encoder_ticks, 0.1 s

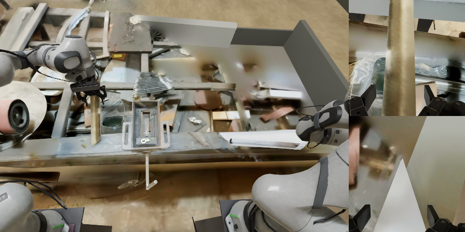R joints -39 29 -12 -131 -29 178 50, 391 -850 280, 11 -32 -94, -94 -33 0, 88. L joints 41 69 -64 -91 51 101 135, 579 302 284, -35 -5 -94, -16 99 0, 78. Camera -16 -14 1152, 51 -11 -85, -6 -99 9
1606,2383,1911,561,1717,4070,2621,88,2510,2830,1325,1010,2632,3200,3579,78

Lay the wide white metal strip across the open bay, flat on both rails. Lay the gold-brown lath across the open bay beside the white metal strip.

1606,2383,1911,561,1717,4070,2621,88,2511,2826,1325,1006,2630,3200,3579,78
